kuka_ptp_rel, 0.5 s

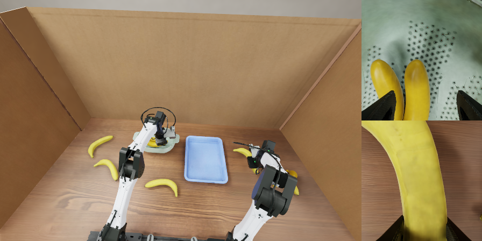R joints -26 116 80 -32 -3 -31, 415 -456 65, 37 -14 -92, 4 -98 17, 32. L joints -13 147 140 -70 7 63, 531 115 84, 20 -17 -96, -95 -26 -16, 57. Camera -49 -19 901, 69 3 -72, 6 -100 2

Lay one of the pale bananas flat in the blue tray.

R: PTP_REL {A1 7.28, A2 2.10, A3 4.91, A4 -3.28, A5 -2.90, A6 -5.62}
R: GRIP(0.0)
L: PTP_REL {A1 -2.26, A2 -14.10, A3 -17.04, A4 1.09, A5 -1.43, A6 -2.37}
L: GRIP(57.4)
